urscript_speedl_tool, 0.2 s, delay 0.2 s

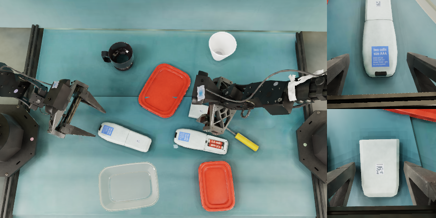R 111 820 242, -44 89 10, 23 1 97, 56. L -184 772 193, 77 58 -28, -34 -1 -94, 66. Camera 835, 0 96 29, 100 0 0

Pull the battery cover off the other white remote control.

speedl(in_tool([0.041, -0.001, -0.067, 0.00, 0.01, -0.01]), a=5) # right
rq_move(33) # right
speedl(in_tool([0.001, 0.002, 0.001, 0.00, 0.00, 0.00]), a=5) # left
rq_move(2) # left
